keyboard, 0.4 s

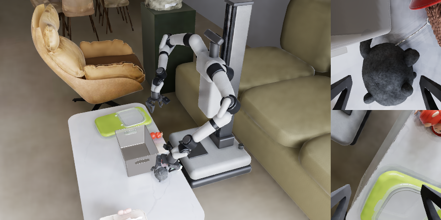R -63 1150 1697, 2 100 -7, -62 -4 -79, 89. L -14 1233 1211, -47 88 5, 86 45 22, 87. Camera 1294, 0 56 83, 100 0 0

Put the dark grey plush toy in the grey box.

R> a3 f23 s69 k5 q31 j2 x9 L> a9 f15 x41
